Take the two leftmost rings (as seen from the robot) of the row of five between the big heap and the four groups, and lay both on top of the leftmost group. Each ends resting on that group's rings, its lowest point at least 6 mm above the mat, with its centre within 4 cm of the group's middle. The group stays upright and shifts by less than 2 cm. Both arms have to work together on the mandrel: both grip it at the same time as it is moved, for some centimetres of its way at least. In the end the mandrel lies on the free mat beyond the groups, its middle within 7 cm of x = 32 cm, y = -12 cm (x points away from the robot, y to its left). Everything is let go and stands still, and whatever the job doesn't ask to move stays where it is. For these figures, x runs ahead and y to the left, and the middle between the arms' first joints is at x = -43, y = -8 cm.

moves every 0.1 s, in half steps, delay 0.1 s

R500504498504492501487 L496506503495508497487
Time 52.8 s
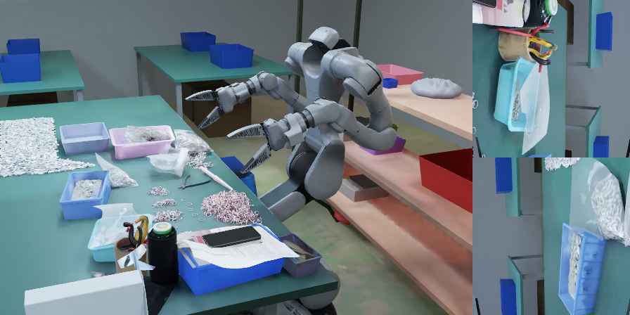C520 R452632748412533467531594510119e601642770 L494634631412534467469406488119e637643696

R501508494510486501487 L493514505489516496487
R500512486516478502481e455540606 L485520510483526492481e541496391
R497510482516472502488e444538631 L484522512481530493488e544488370
R497520480523464503482 L480526513474538490481
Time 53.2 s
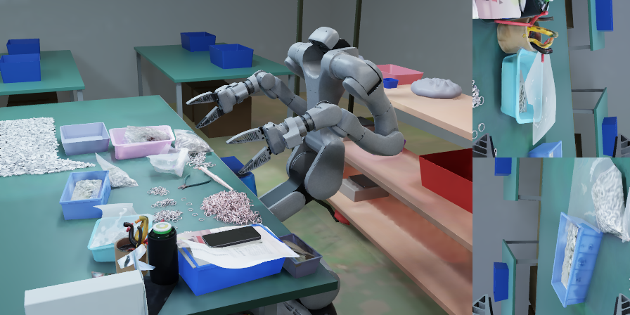C520 R452634747416535459530594520096e595646782 L493637631410535475464407499095e642642683

R494522475527460504488 L478534517472544486488
R494526471531456504482e396496647 L474534516470546486482
R492524473531456504488e391476653 L474534516468546489488e498446351
R492526475531456504482 L476534514468548487481e490432350
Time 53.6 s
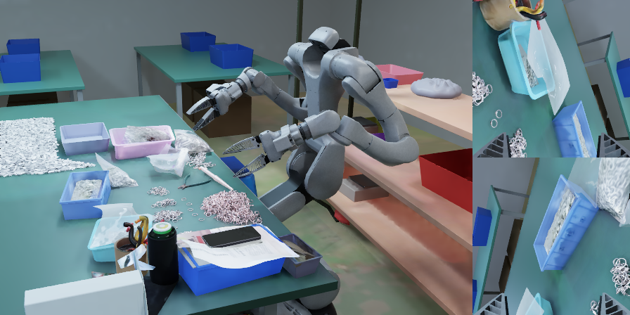C520 R451639742429543444520588542071e577649808 L489644634408540496460412527069e644637657

R494526475531456506488 L480540515469548484487
R493524477531456506482e387432601 L480536513468546487481
R493522479531456504488e385410602 L479534511468546487488
R496524484531456504482 L478532513470548486482e432428395
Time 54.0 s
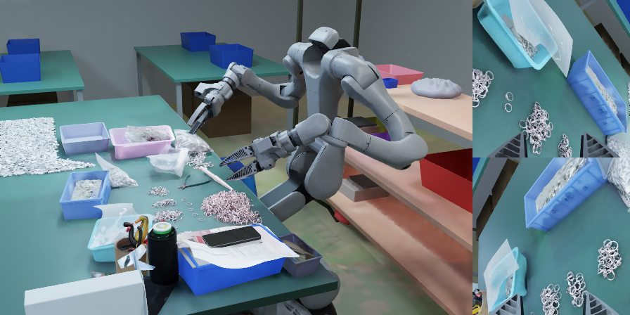C520 R451644737445552434504580560049e558642827 L485651637414549513465423554044e640627634

R498524484531454506488 L477532511470548488488e423424402
R496518488529456506494e392386546 L479532507468546489495
R497512492529456506500e394374536 L478532503468546487500
R504520497531456504500 L476526501468546489500
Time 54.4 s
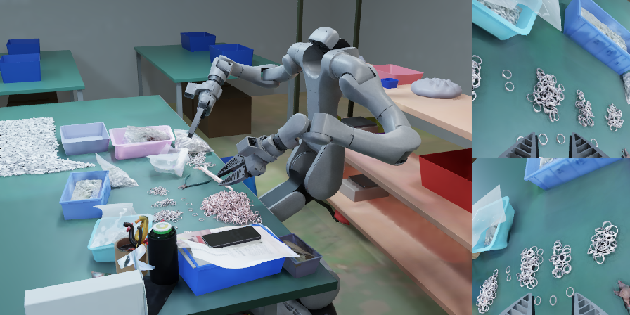C520 R451649733465564432482567572030e536623839 L482660641426561529480439577025e626613616

R498508502529456506500 L473518494466544489500
R493498509529458508500e399424474 L471514494468544490500e392412455
R481482519530460514500e398500438 L466506487467544493500e390432468
R494474503528450512500e389524417 L461500485467544495500
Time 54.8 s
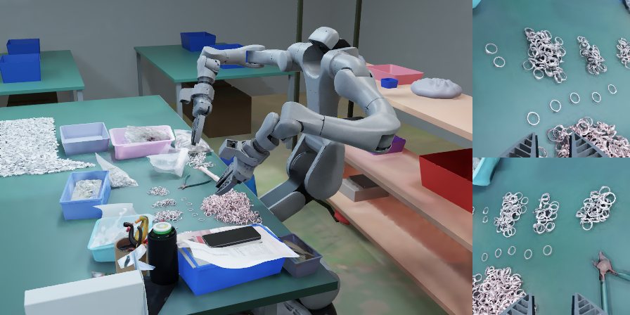C520 R456658734488580441459550576030e517601840 L480672646449577538506459591025e601598604

R503472495528442512500e383504408 L455492494469544496500
R507470503530438514500e394416439 L459498512473544494500e384444493
R505468509530440514500e412348462 L459500508473546492500e387424498
R507466531532440513500e429308472 L451494499471546494500
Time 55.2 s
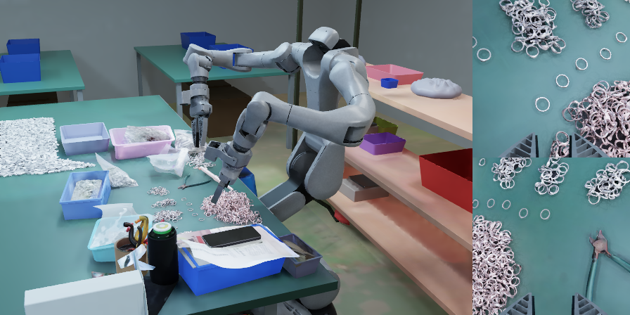C520 R460661734502588452438539568030e502601829 L477680647469589534533477591025e579591603

R515466550538436513500e441284468 L446488506471546496500
R527464571542430512500e450278461 L458502514473546494500
R530462593548426513500e459280453 L458506516473546494500
R532462610553424515500e471290452 L458506514473546494500e395430556
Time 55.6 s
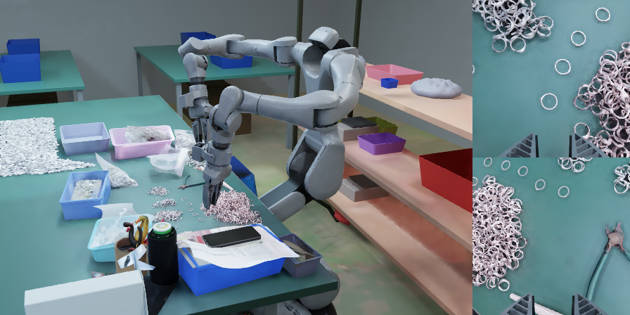C520 R465662733512592463422531554030e494584824 L473686647486597522561490579025e557580607

R530458621555426514500e481308450 L458508516473544492500e399434567
R520456608546438513500e492346457 L453498509477538495500
R513458575534454511500e499390466 L466502515481532497500
R510472527517472508500 L477508511485526496500
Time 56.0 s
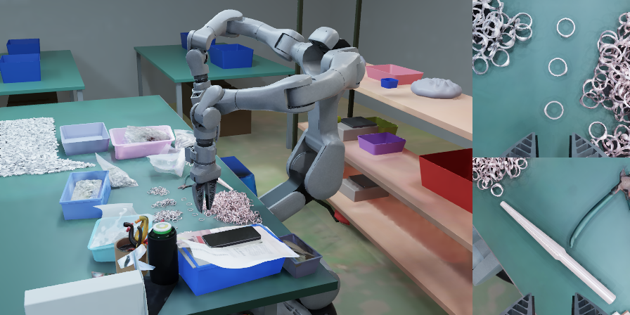C520 R472661749517598493406518529030e490561817 L468690649497600509579497562025e540571618

R512490514511480504500 L483508511487522496500
R510498511506488501500 L489502506493512497500
R505498505e506480497 L493498505
Re506484499 L496498499
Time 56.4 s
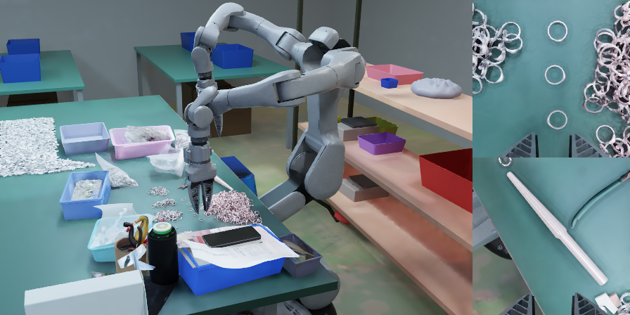C520 R475658754514599504402513515030e489553814 L466692651501600501587499550025e533569626

R497494496
hold
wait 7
L501506504500492500500
L501514508500484500500
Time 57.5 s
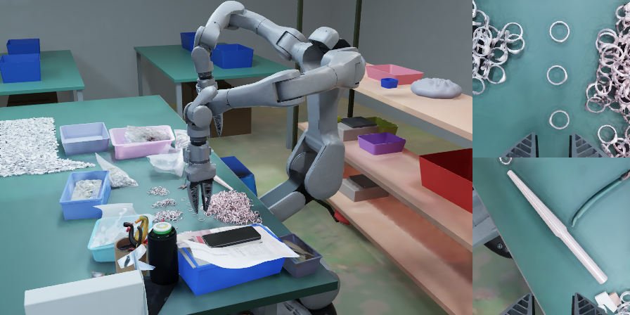C520 R474657753513599504402513515030e490551813 L465692650500600500586499551025e532569626

L502530516500476500500
L505542520500472500500
L510546515500482498500
L513544508501494496500e492516511
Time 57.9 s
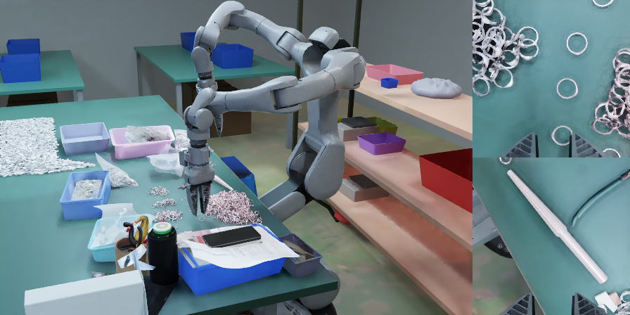C520 R474657754513599504402513515030e490551813 L464697652499600500578501563025e531574628

L507528505e493500509
L496510501
L496504501
L496504501
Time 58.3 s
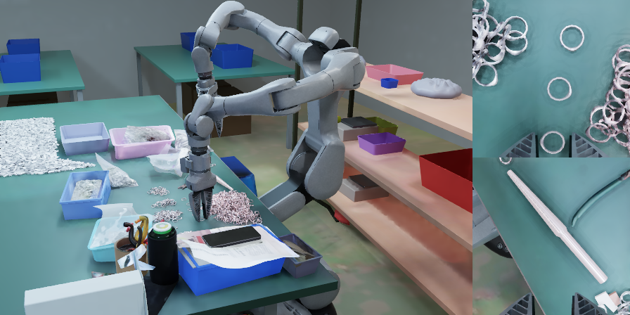C520 R474657754513599504402513515030e490551813 L466701653501600501576499564025e530576629

L496504501
L496504501
L496504501
L496504501
L496504501
L496504501
L496504501
L496504501
L496504501
L498504500
L498504500
L496504501498500502490
L496504501498500502490
L503504504500500500494
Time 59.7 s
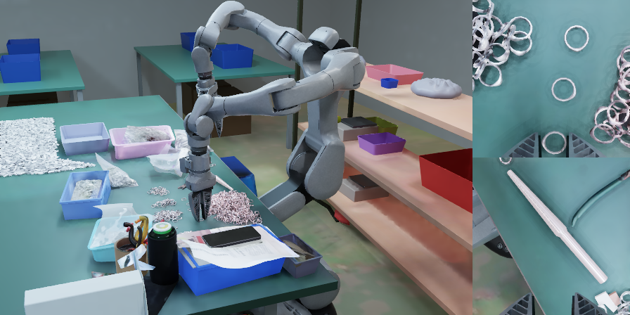C520 R474657754513599504402513515030e490551813 L465701653500600500576500565019e530576629

L503504504
L503504504
L503504504
L503490504500500500507
L503474504
L501446490e505448495
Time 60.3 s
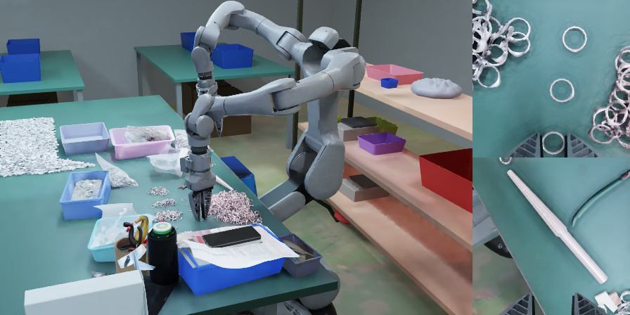C520 R474657754513599504402513515030e490551813 L465701653500600500577500564018e530576629

L497428476e509432493
L476438433499510504500
L482464404500518502500
L479480384500518502500
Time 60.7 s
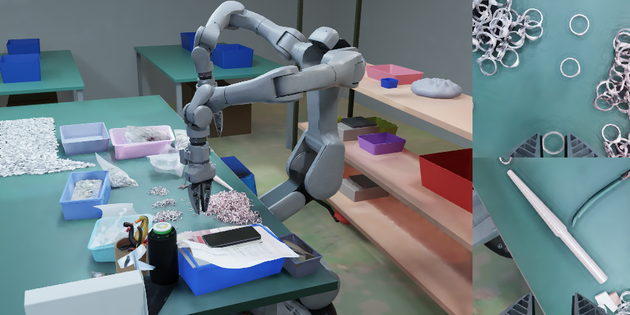C520 R474657754513599504402513515030e490551813 L465692648501600500579499562018e531566628

L477486384502518502500
L481494400502516502500
L486496415500514502500
L491512441500510502500
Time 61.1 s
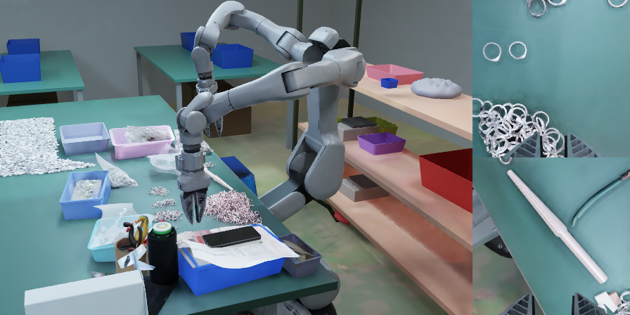C520 R474657754513599504402513515030e490551813 L462690624501600501587499549018e535564624

L496524458
L503534477e487514510
L505534491e486512514
L492514501
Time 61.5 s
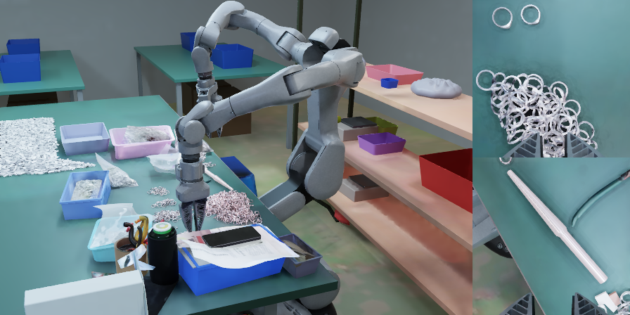C520 R474657754513599504402513515030e490551813 L462694616501600501589499547018e534566624

L494504503
L500504502
L500504502
L500504502
L500504502
hold
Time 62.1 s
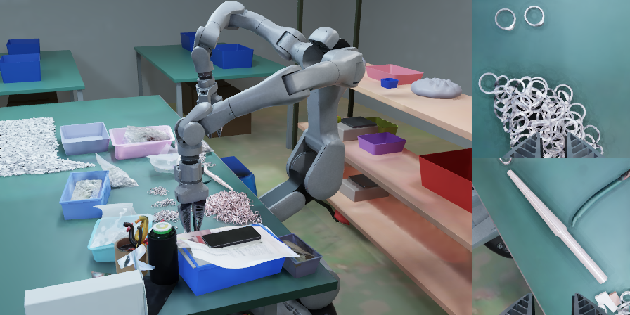C520 R474657754513599504402513515030e490551813 L460696616500600501589500546018e533566625

hold
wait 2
L500500500500500500514
L500500500500500500508
hold
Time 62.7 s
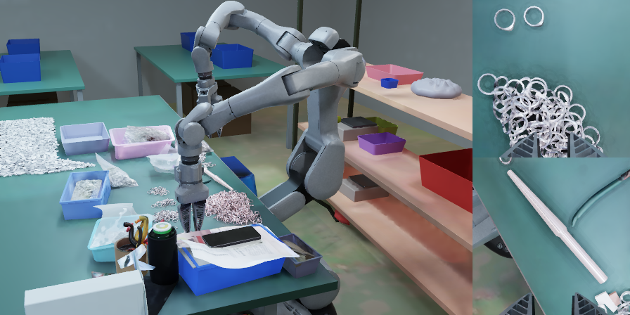C520 R474657754513599504402513515030e490551813 L461696616500600501589500546025e533566625

hold
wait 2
L500486502
L500472502
L500462526500504500500
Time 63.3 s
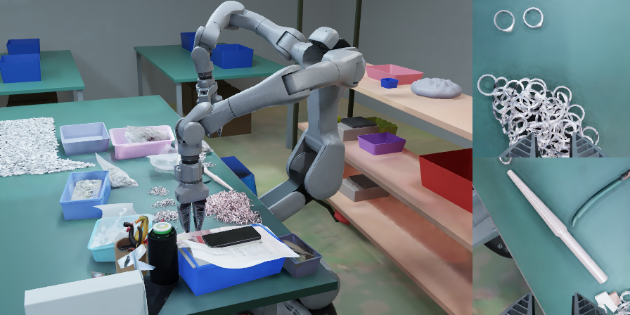C520 R474657754513599504402513515030e490551813 L460695616500600501589500546026e533566625

L499462551500508500500
L498476581500512500500
L492490600500514500500
L492498614500514500500
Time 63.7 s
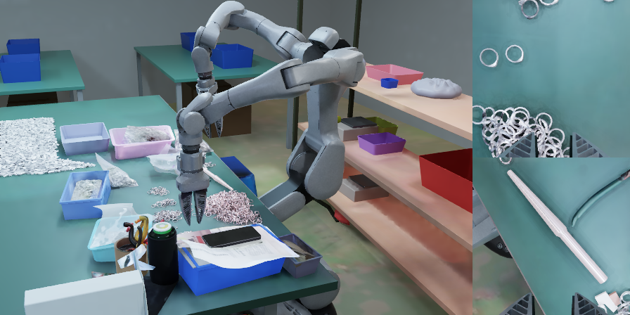C520 R474657754513599504402513515030e490551813 L461690625500600501591499542026e534562626

L492498614500514500500
L494500612500516500500
L496504612500518500500
L498514595500514500500
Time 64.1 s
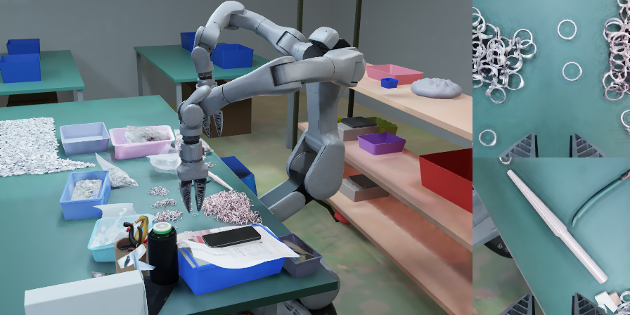C520 R474657754513599504402513515030e490551813 L459690650500600501595499532026e529561633

L499522579500510500500
L501526546
L501526522
L499516506
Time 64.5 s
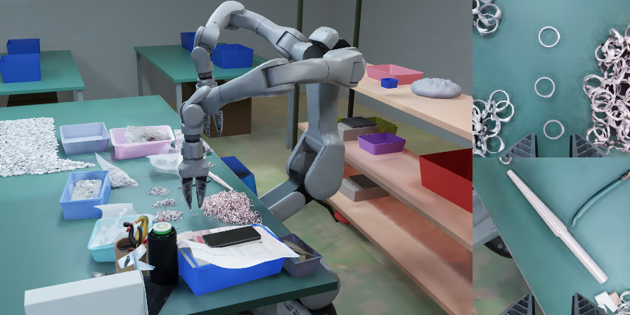C520 R474657754513599504402513515030e490551813 L459694663500600500597499526026e525563638

L498504502
hold
hold
hold
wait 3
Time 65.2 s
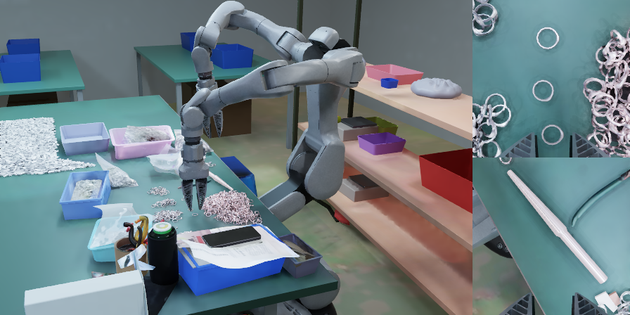C520 R474657754513599504402513515030e490551813 L459696663501600501596499526026e525564639

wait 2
L498512498
L498526498
L500530502
L502526502
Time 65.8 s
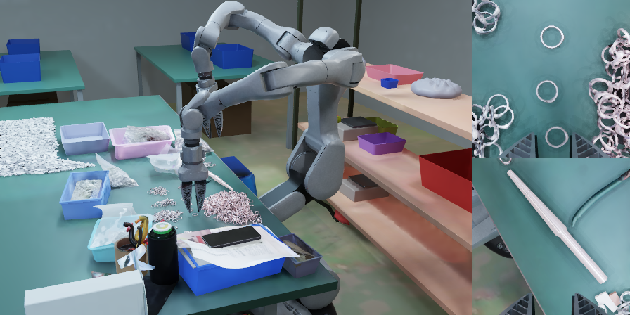C520 R474657754513599504402513515030e490551813 L458698663500600501596500526026e524566639

L502518500
L504514499
L504510499
L502508500
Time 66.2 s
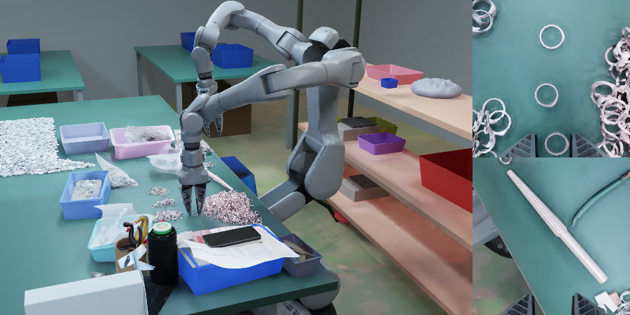C520 R474657754513599504402513515030e490551813 L458701663500600501596500526026e524568639

L502506500
L504504499
L504504499
L504504499
L504504499
L504504497
L504504497
L504502499
L504502499
L504504499
L504504499
L504504499500500500489
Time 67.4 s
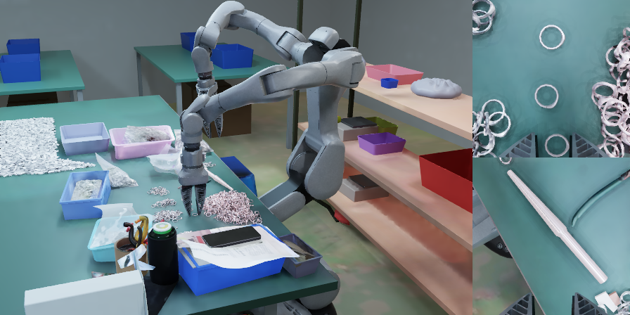C520 R474657754513599504402513515030e490551813 L458701663500600501597500526026e524568639

L504506497500500500489
L504504499500500498495
L504504499
L504504499
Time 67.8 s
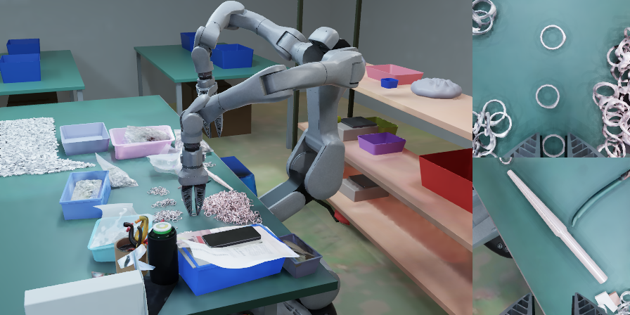C520 R474657754513599504402513515030e490551813 L458701663500600501597500526018e524568639

L506504499
L506488499
L504472499
L501442482
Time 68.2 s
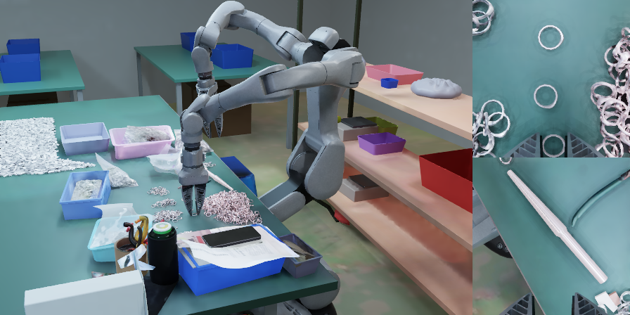C520 R474657754513599504402513515030e490551813 L458701663500600501597500526018e524568640

L499424464500498500507
L495446422500492500500
L490474390500486500500
L489490370500484500500
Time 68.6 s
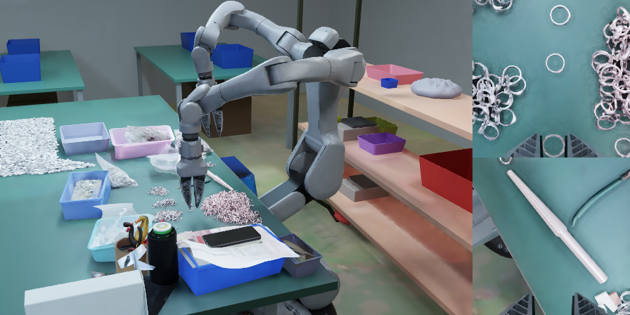C520 R474657754513599504402513515030e490551813 L458691656501600501596499527018e527561636

L489494372500486500500
L493496380500488500500
L497500393500488500500
L498512419500490500500
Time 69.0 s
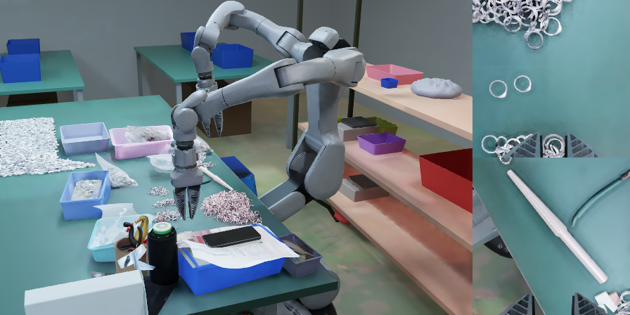C520 R474657754513599504402513515030e490551813 L455689628500600500593500537018e530563630

L501522439500494500500
L504530469
L506532487e486518516
L504522499e488510514
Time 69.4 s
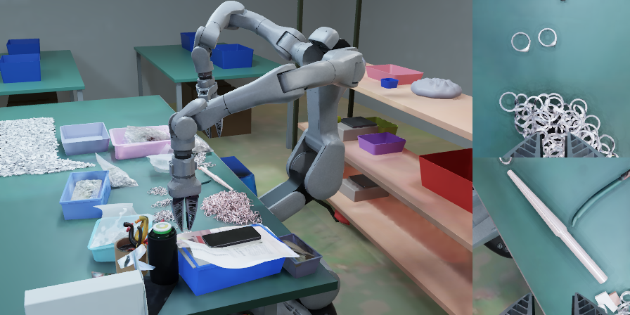C520 R474657754513599504402513515030e490551813 L455694618500600500591500541018e530566630

L492500503
L494496503
hold
hold
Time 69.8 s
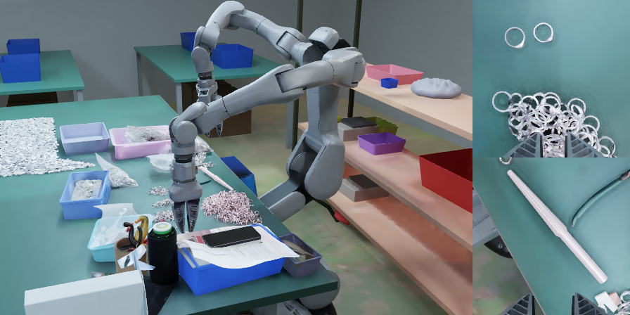C520 R474657754513599504402513515030e490551813 L456695617500600500591500541018e529567631

hold
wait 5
L500498500500500500514
L500498500500500500510
L500500500500500500505
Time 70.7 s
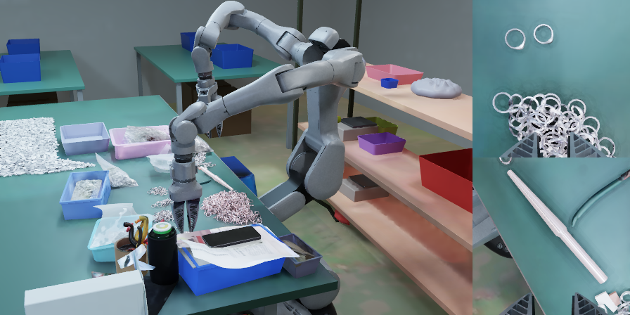C520 R474657754513599504402513515030e490551813 L455695618500600500591500541025e529567631

hold
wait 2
L500484500
L500468500
R498506500498498500500 L507448517502498500500
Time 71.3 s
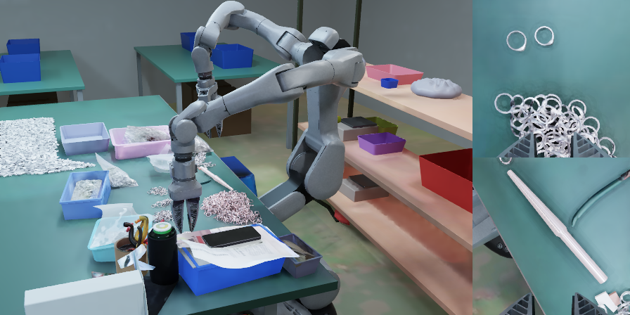C520 R474657754513599504402513515030e490551813 L455693618500600500592500540028e529566631

R498510500498494500500e510470499 L513436534
R498516500498490500500e512464496 L525454573508496503500
R488510490495486505500 L533480602515494508500
R492524497495482505500 L539494612515492508500
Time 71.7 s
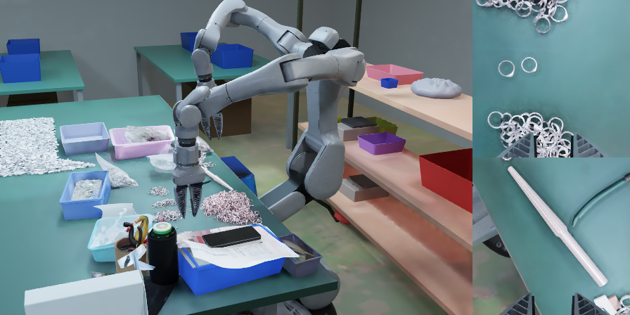C520 R474660754513599504401512510030e491548814 L458684629498600504591500542028e534558627

R496534501494478503500e507494507 L541498611515492506500e534484471
R496542501494474501500e505496507 L541500611515494506500
R489540496493472505500 L540498609513496506500
R494546499492472503500 L543500613513494506500
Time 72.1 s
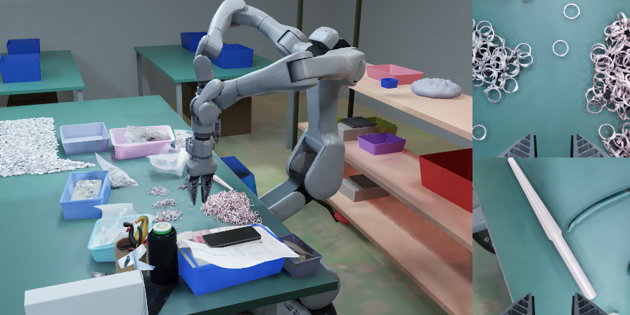C520 R471667755509600502401509493030e492548816 L464683653491598515589501546028e541555620

R498550498494470501500 L547506612515494504500
R498550498494470501500 L549510612515494504500
R500552500492470501500 L549510612513494504500
R500550500492472501500 L551512614512496502500
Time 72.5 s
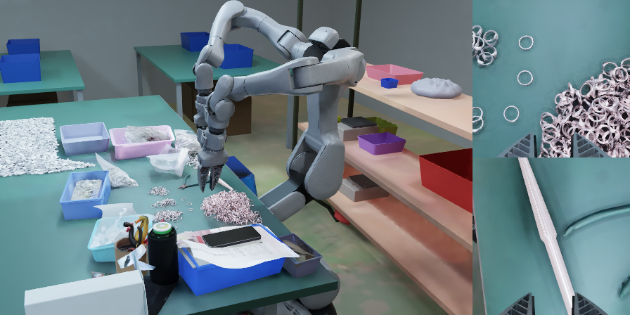C520 R469677755506600499404505472030e493551818 L470682676484596524587502550028e544559616

R500548500492472501500 L551510614515496504500e499550490
R500544500494476501500 L549510614515496504500e497554494
R498538500496480501500 L555516613514496502500
R496530503496484501500e502530514 L549524616512496502500
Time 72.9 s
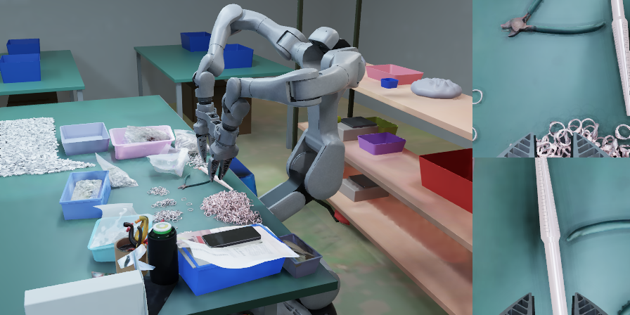C520 R468686755505600496411502454030e494554821 L477681699478592533585502553028e544567615

R498524502496486501500e505532518 L544528619512498502500
R502518500498492500500 L537538604508500501500
R502514500498494500500 L531544588
R500508500 L525540563
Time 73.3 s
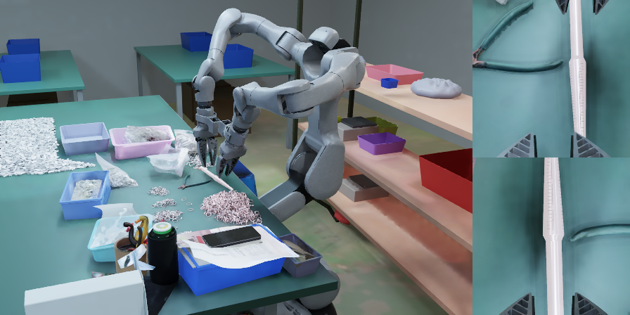C520 R467690756504600494415500447030e494558823 L483686720474589538583501555028e538576619

R500506500 L518530542
R498504500e501516506 L513518520
Re503516506 L511510508e499516504
R503504504 L508508501e502514500
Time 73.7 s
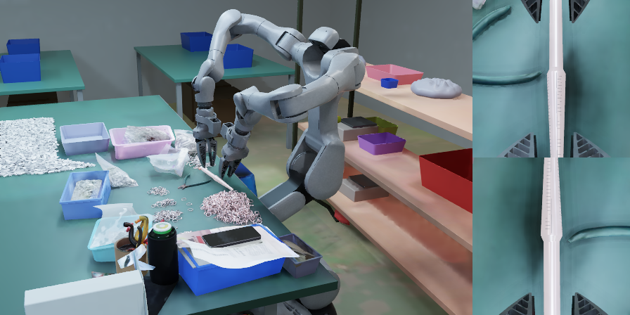C520 R467690755504600493416499445030e494559824 L485690727474589539584501555028e534580624

L508508499
L506506497
L504504497
L504504499
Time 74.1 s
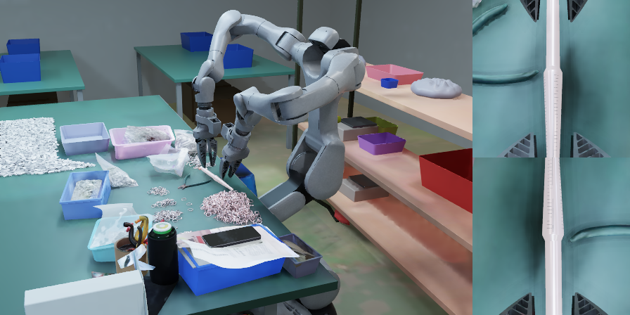C520 R467691756504600494416500446030e495560824 L485691727475589539584500555028e534581624

L504502499
hold
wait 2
R501508496 L502508498
R503516492 L501518494
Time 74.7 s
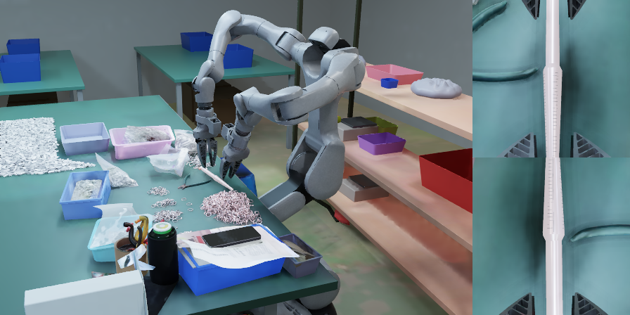C520 R467691756504600494416500446030e494561824 L486692727475589538584500555028e535582624

R503530495 L501530496
R502538498 L504538499
R500532500 L504532501
R500524502 L503524504
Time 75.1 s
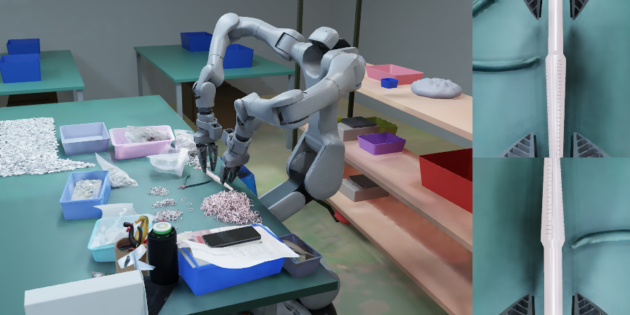C520 R468697755504600494416500446030e493563822 L486697725475589538584500555028e535585624

R500512498 L501512504
R497504496 L503504504
R497500496e500508502
Re501508504
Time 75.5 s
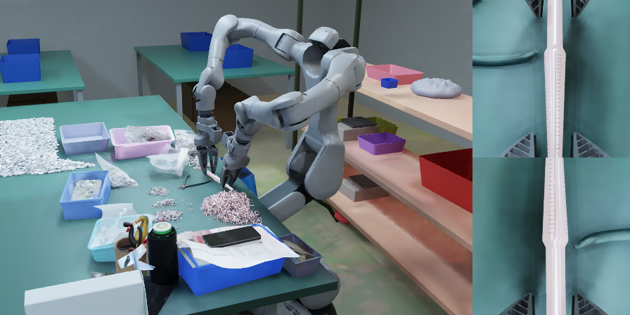C520 R468699755504600494416500446030e492565822 L486699725475589538584500555028e535586624

hold
hold
hold
R500500500500498500477 L500500502500500500479
